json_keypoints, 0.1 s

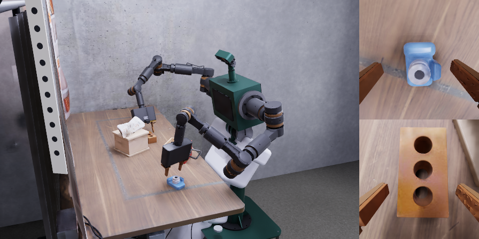R 498 -165 49, -7 48 -88, 99 15 0, 72. L 525 399 75, 8 -20 -98, -93 -36 0, 71. Camera 963 1674 817, -32 -88 -34, -94 34 0
{"right": {"points": [506.6, -222.3, 153.8, 452.2, -172.0, 48.8, 543.1, -158.0, 48.7]}, "left": {"points": [515.8, 423.0, 192.3, 482.9, 382.4, 75.0, 568.1, 415.4, 75.3]}}

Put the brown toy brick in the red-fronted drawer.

{"right": {"points": [505.8, -215.1, 145.2, 453.8, -165.2, 39.8, 540.0, -152.0, 39.6]}, "left": {"points": [515.8, 423.1, 192.4, 482.6, 382.5, 75.1, 568.4, 415.7, 75.3]}}
